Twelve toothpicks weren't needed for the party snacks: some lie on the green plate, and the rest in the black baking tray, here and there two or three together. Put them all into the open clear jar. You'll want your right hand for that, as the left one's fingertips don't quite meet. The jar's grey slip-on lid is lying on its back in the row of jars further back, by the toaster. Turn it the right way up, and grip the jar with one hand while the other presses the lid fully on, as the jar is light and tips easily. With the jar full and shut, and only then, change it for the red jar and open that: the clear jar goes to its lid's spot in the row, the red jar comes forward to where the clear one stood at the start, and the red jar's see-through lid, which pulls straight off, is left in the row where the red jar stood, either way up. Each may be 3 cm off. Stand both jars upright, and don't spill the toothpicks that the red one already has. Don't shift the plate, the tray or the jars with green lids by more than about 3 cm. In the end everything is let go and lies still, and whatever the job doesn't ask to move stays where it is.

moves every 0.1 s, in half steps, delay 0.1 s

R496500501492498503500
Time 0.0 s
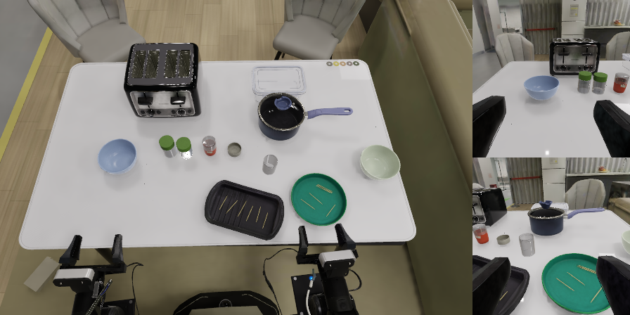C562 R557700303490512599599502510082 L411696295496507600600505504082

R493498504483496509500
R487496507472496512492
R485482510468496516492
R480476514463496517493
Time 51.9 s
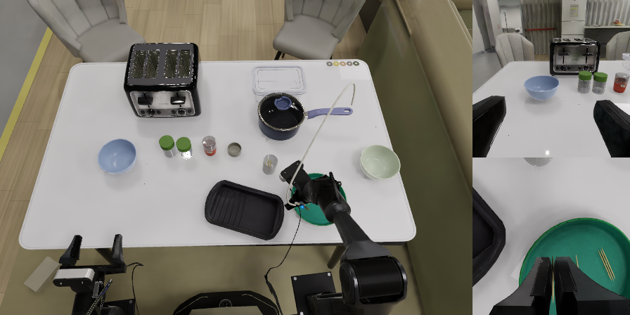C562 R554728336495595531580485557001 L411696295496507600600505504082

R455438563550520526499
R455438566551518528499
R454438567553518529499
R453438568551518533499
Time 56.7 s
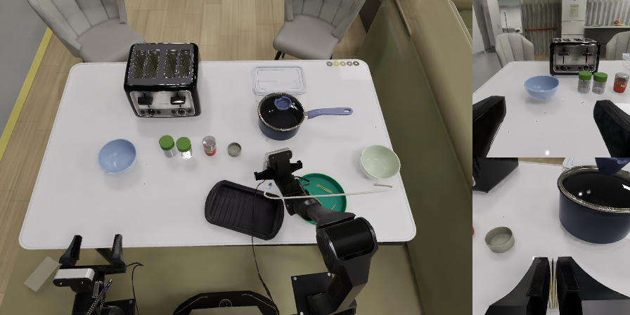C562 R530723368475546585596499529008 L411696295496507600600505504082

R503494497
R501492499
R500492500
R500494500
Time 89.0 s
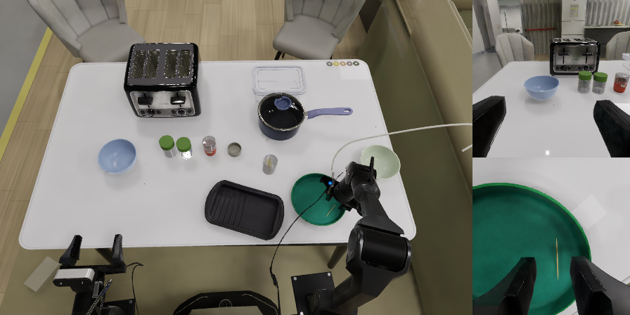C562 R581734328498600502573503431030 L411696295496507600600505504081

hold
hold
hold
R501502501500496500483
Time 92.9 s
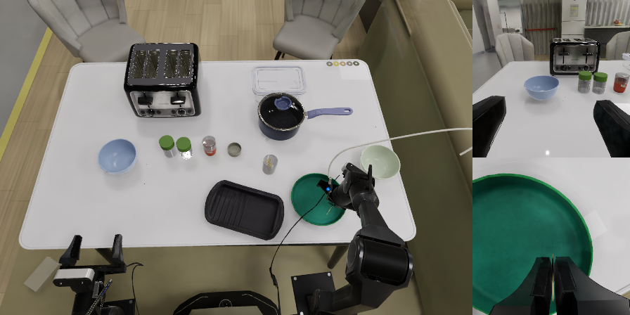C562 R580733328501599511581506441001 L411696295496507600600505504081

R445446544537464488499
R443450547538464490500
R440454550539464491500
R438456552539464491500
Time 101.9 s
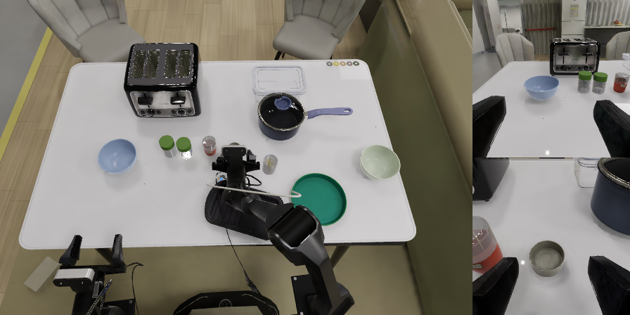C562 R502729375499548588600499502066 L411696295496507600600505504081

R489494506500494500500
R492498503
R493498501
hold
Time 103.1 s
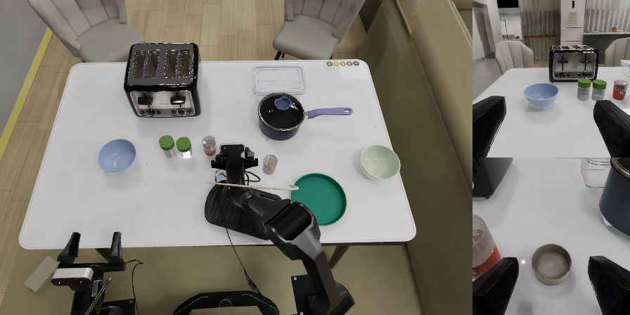C562 R501733379497548588600498505066 L411691296497500600600506503081

R499512513 L509412506528504508500
R500512514 L511418508524504515500
R499514518 L517418511524504524500
R500518523 L521430515520504539500
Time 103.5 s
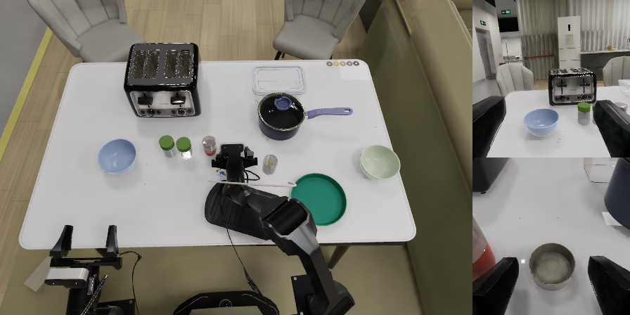C562 R500736382496548587600498506066 L412679298499487599599511503081

R500520523 L524446515515504548500
R502510516 L526464517510502552500
R500500508 L527472518508502552500
R500494503503502503460 L530474518508504552500
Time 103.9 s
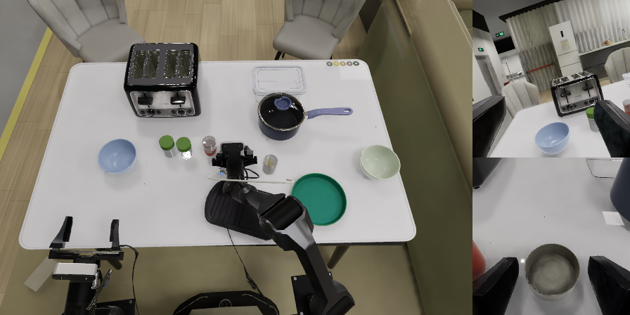C562 R501740385496549587600497506066 L416674301505482598593536502081

R499492501503502503460 L531476517508504552500
R501492501501502504460 L533478518508506552500
R501492501501502504460 L534478517509506551500
R501494501503502503460 L536480518510506549500
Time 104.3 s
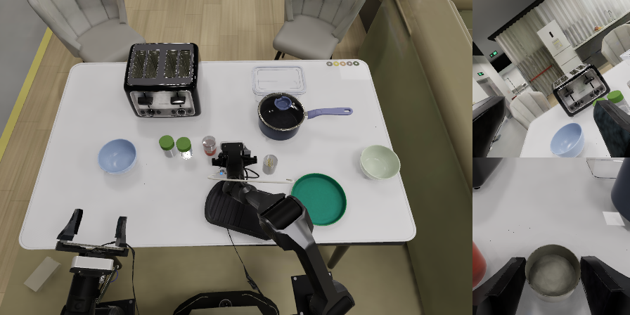C562 R500740385496549587600498506049 L420674304513485598578563500081

R500494500501502501460 L537480517510506549500
R501470496 L537480517512508548500
R501446490503500503490 L534480517513506547500
R498424479506498511490 L534478517515508542500
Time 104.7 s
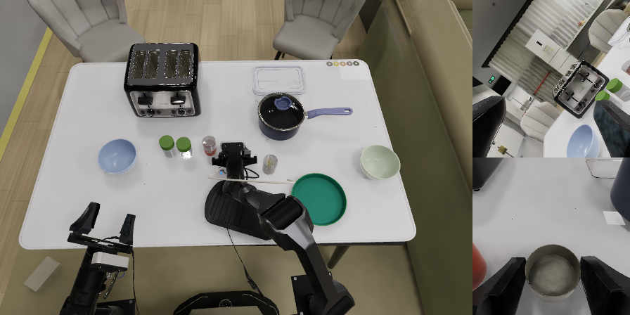C562 R500739385496548588600499505049 L427675307523488597554584498081

R495418468507496521490 L536476515517508542500
R491430458509494531490 L537474517517510542500
R485440452509490537490 L541476515519512544500
R481448445506486542490 L544474515519514541500
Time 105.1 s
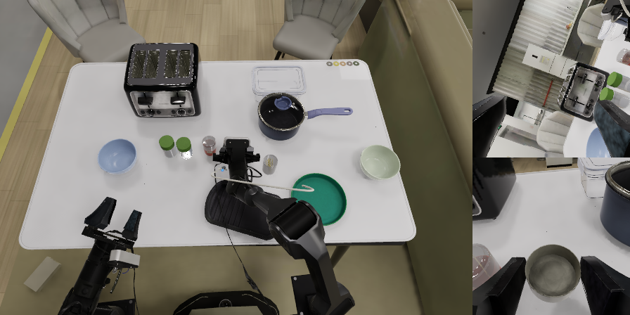C562 R501725382490542590599511505049 L433675310532491594529596500081

R478452439505484544490 L547474515519516541500
R474454432499482547490 L547474515522516541500
R472458431495480545490 L547474515522516541500
R469462428491480544490 L548474514523518539500
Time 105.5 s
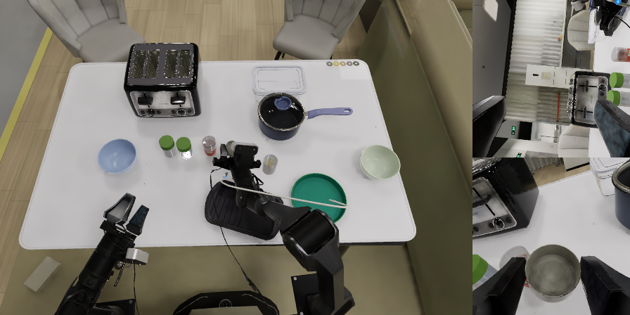C562 R497716372473536589592536513049 L441675312543494590502600506081

R468464424488480544490 L548476514522518538500
R469470423484480543490 L548478514523520537500
R469472420479480541490 L545478514523520537500
R472478417475480540490 L545478514524520535500
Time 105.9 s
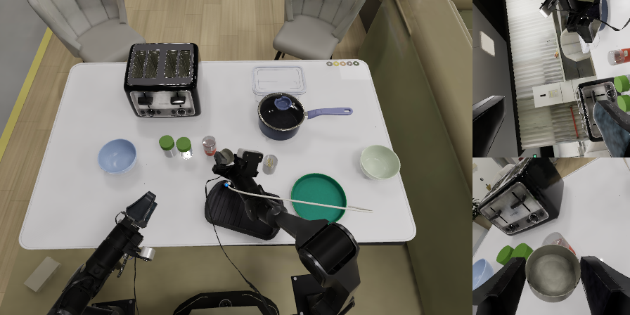C562 R492709360455533583579559519049 L450677315556500583478596515081

R475480414471482539490 L544478512524518535500
R484492442479488524490 L527476510517512520500
R488496441476490521490 L527478510519512518500
R489496434472490523490 L531480511520514522500
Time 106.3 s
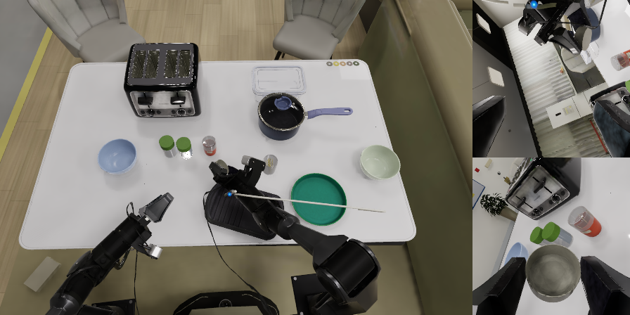C562 R488703348442533574564575517049 L457678316565505576461588528081

R493496424465492524490 L537482514524518529495
R496498424465494524490 L538484515526520531495
R501504439468496519490 L537488514526522531500
R504510450472498514490 L537490514526522531500
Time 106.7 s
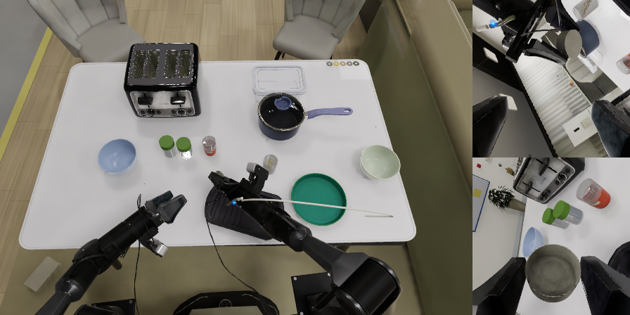C562 R487699336434536566553584507049 L464680318574512567450575543077

R503516472482500507490 L534490514527522529500
R500522486489502503490 L533492515527520529500
R499524496492502500490 L528494517527520527500
R497524500493502499490 L527494518527520527500
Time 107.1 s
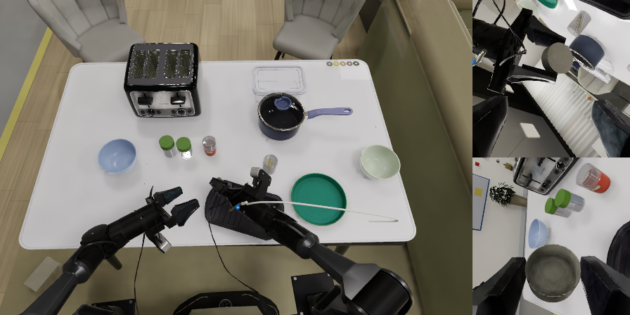C562 R488697331432537563549587502049 L470684319581521555445558560077

R499522501492502500490 L524496518529520528500
R497522500493502501490 L523496520529520528500
R499520501494502500490 L519498521529520528500
R497518500 L514498522529518525500
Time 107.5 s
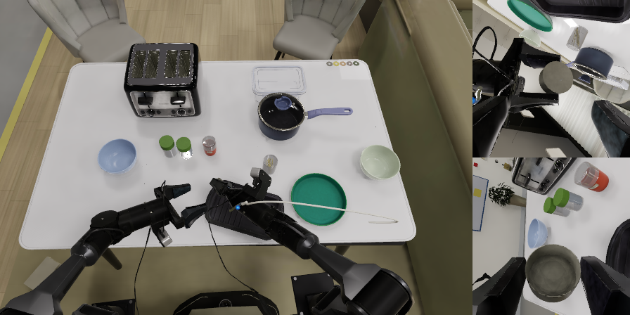C562 R488698331432538563549587501049 L475690320585531543448539576077

R499512501 L509488520523510517500
R499506501 L506484520520506511495
L504480521518504510495
L505478524520504508500
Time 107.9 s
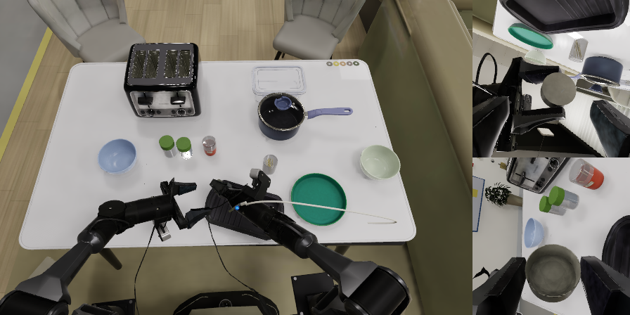C562 R488700331433540562550587499049 L477695321586539534455526585074

L503474523518500507500
L502474524517500505500
L502474524517500505500
L500476525517500505500
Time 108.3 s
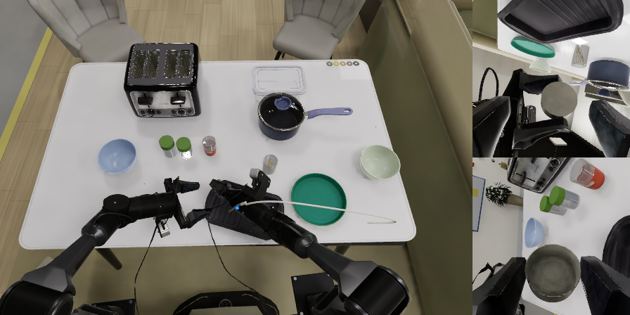C562 R488700331432539562550587499049 L478697321586543529460519589073

L499470524516494501500
L499464521514490497500
L499458521513488496500
L497458523511486494500
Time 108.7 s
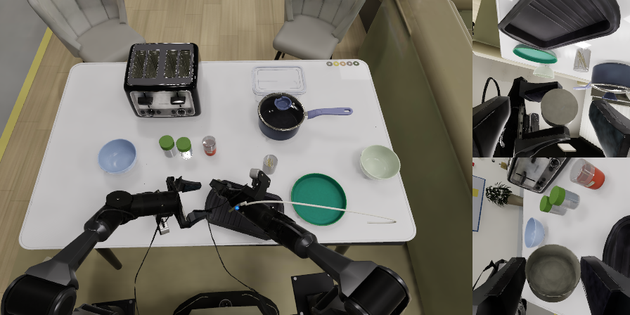C562 R488700331432539562550587499049 L479699322585546526464515592073

L497458523511486494500
L496458524511486494500
L496460521511486494500
L496470516507490496500
L496484510503494497500
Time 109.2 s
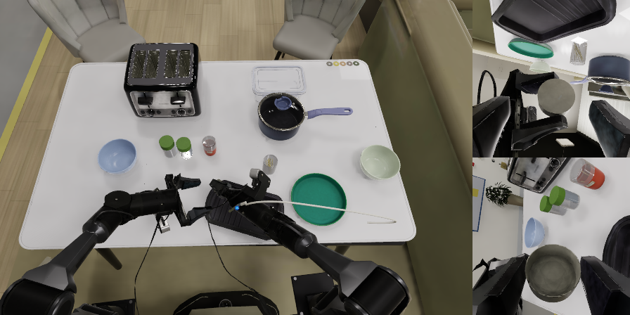C562 R488700331432539562550587499049 L479696323585544529462512592073

L499494504
hold
hold
hold
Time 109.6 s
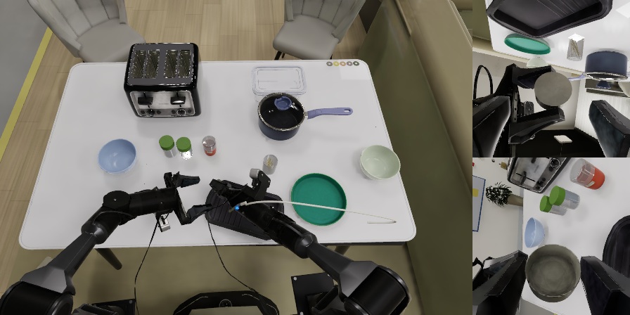C562 R488700331432539562550587499049 L479695324585543532460511591073

hold
L513508507
L527516515503502500500
L533522518
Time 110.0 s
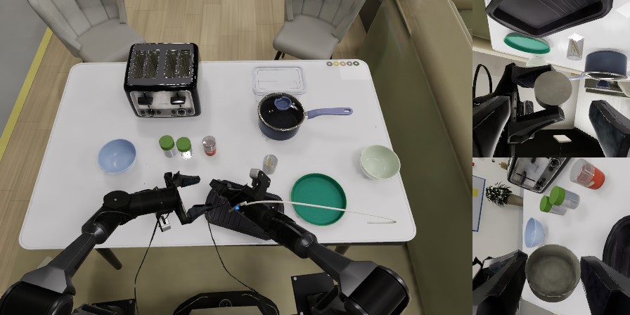C562 R488700331432539562550587499049 L479694324585542532459511591073

L533528518
L530524515
L527520512
L527518510
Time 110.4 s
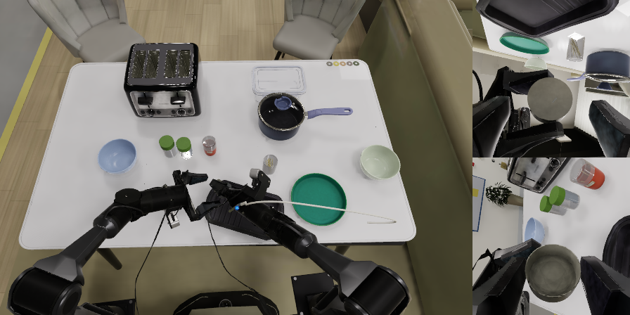C562 R488700331432539562550587499049 L484698328585542533459511591073

L527518510
L520512505
L510508501
L506504497501504501460
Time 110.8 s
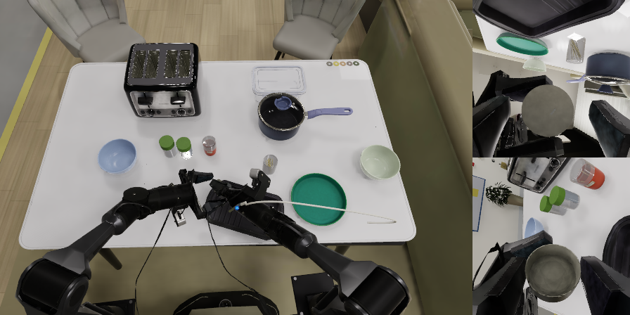C562 R488700331432539562550587499049 L488700329585542533459511590073

L504504496501504501460
L504504496501504501460
L501504499501504501460
L501504499501504501460
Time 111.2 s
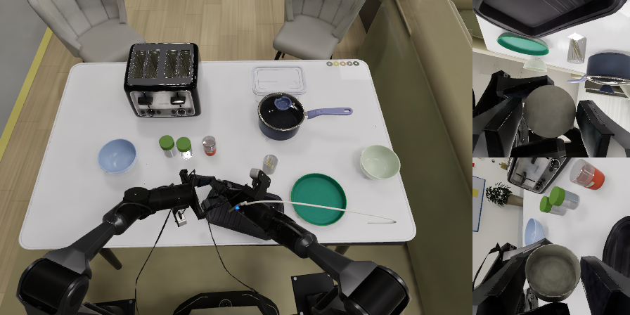C562 R488700331432539563550587499049 L488700329585542533459512591048

L501502499501502501460
hold
hold
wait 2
R499500499500500500516
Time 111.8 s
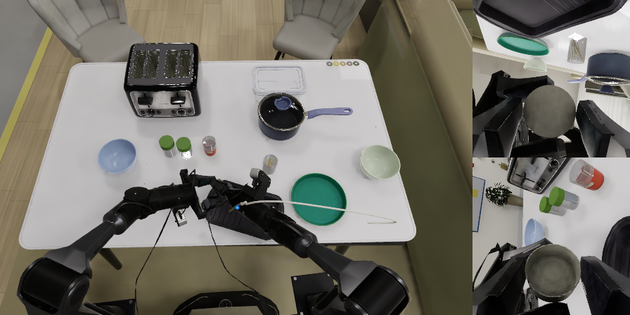C562 R488700331433539563550587499049 L488700329585542533459512591048

R499500499500500500516
R499500499500500500512
hold
hold
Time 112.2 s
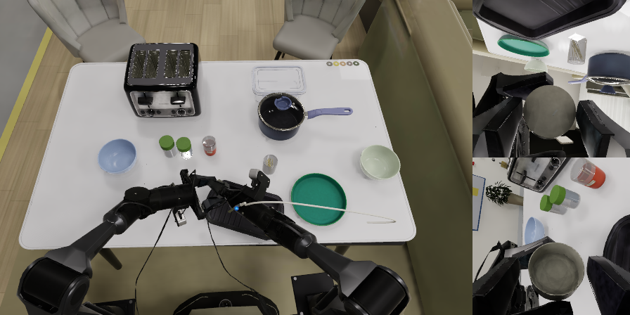C562 R487700331432539562550587500063 L488700329585542532460510591048

hold
hold
hold
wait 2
R511494491
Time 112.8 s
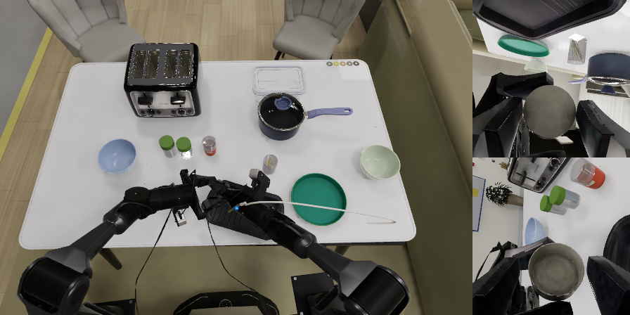C562 R487700331432539562550587499063 L488700329585542532460510591048

R524488484
R536478474
R546472470
R544476473
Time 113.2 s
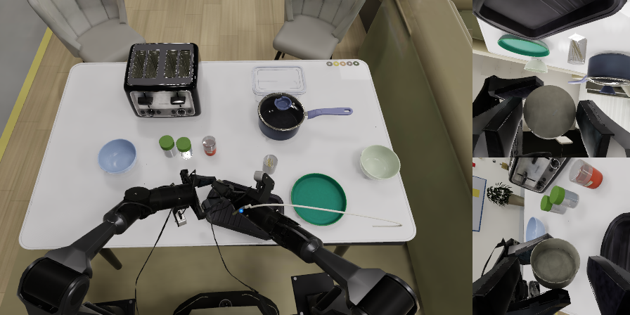C562 R491698328432539562549587499063 L488700329585542532460511591048

R539482477
R535498495504500490500 L494496492493494499490
R535514512510502484500 L488492483486490497490
R543526528517502474500 L480490469476480496490
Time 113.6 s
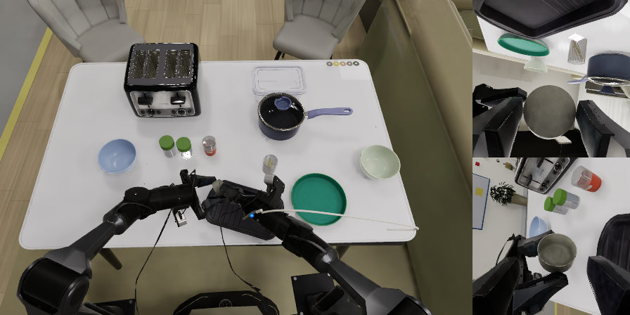C562 R496694325432538563550587502063 L488699329585542533459513590048

R550532535522502469500 L473494459470474496490
R554536542525502463500 L467496454466470495490
R556542543524502459500 L463498455463468495490
R556544543522502457500 L460502455465466493490
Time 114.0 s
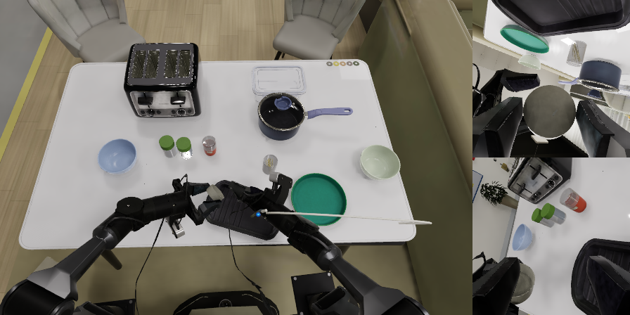C562 R503697330437539567562578513063 L485696323582544537449525582048

R557546542522502457500 L457506458465464493490
R557546542522502457500 L457510461466462492490
R558546540521502456500 L456514465467462490490
R558546540519502457500 L462518474473468493490
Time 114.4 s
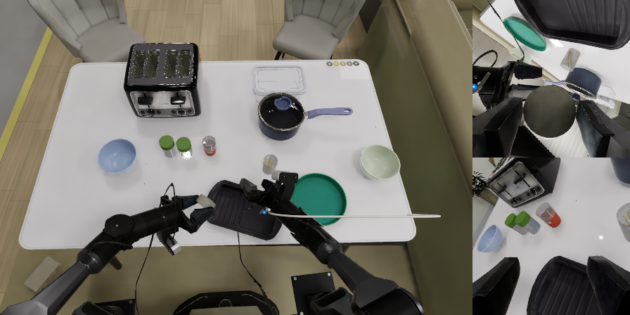C562 R513704336447544573578558523063 L480693316577546544438543565048

R557546539516502457500 L464520482477474495490
R554546536514502457500 L476522493470472488490
R554546536514504457500 L483522500460470481490
R554552536511504457500 L489524506437458467490
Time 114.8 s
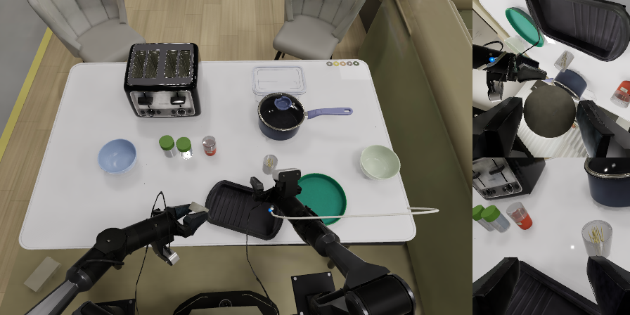C562 R522711342458548577590534528063 L475692311574545549433556549048

R553552538509504459500 L489522509425450457490
R538538526505504472500 L489524509440460467490
R527532527505504480500 L490524507447464471490
R519528527505502486500 L490524507452466475490
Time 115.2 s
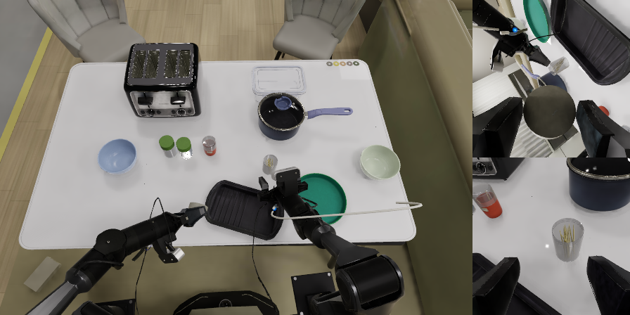C562 R530719347469553579595511530063 L475692311574546549442581512048

R517528528504502487500 L490522507450466474490
R514520528504502490500 L492522509456470476490
R509508523504502496500 L492522509470478488490
R504504521 L490522507470478488490
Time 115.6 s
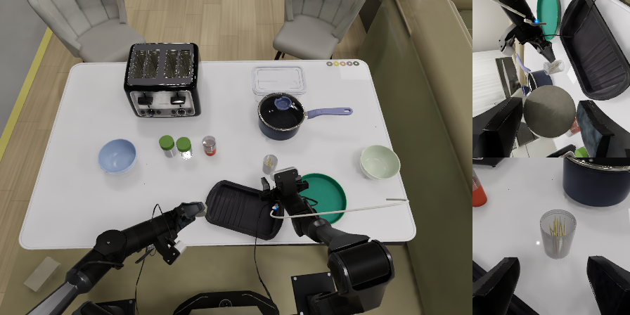C562 R533726350474555579595502530063 L475692311574545550458589481048

R502502521 L490522507469478486490
R500504523504502501500 L490522507466478486490
R499504521 L490522507464476485490
R500504520 L492522509466476483490
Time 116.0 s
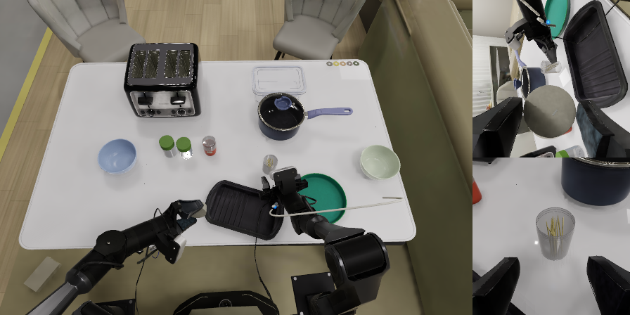C562 R533728352475555579595501530063 L475692311574546550470588463048

R500502520 L492522509469478486490
R500496517 L493522507450466474490
R500492514 L492522506429454458490
R500488511 L490522507413444449490
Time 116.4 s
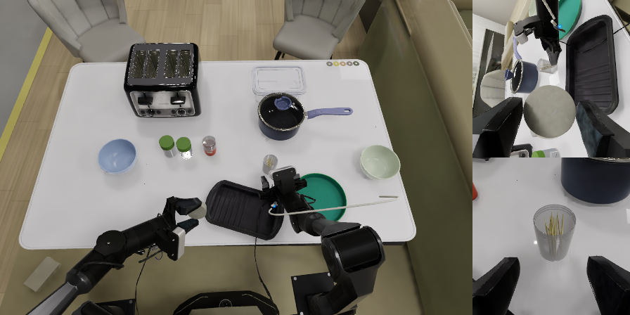C562 R533730353475555580596500530063 L475692311574546550489581442048

R500488511 L490522507409442444490
R500488511 L490522507409440444490
R500488511 L490522507409442444490
R500492508 L490522507422448454490
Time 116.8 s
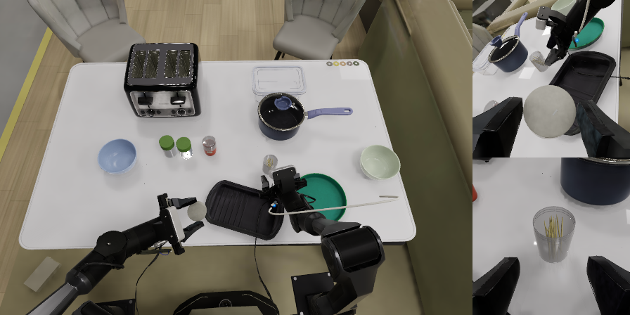C562 R533730354475555580596500529063 L474692311574546550534539414048

R499494504 L490522507435458464490
L490522507462474482490
L492522509483486497490
L492522509496494507490
